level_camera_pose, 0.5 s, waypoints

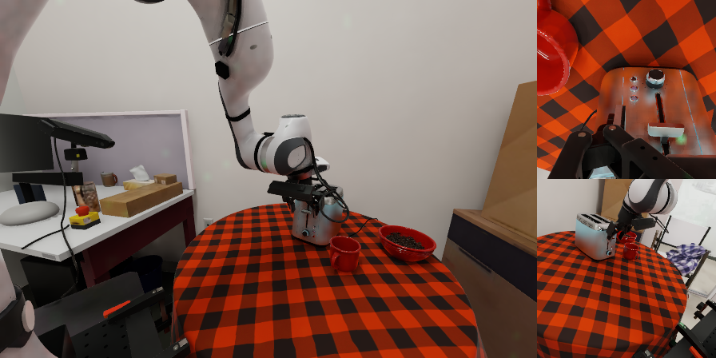R 124 284 623, 18 95 27, -83 0 56, 80. Camera 422, 0 25 97, 100 1 0
R531571406518595527417500556080

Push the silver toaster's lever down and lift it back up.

R531571407519595527418500557080
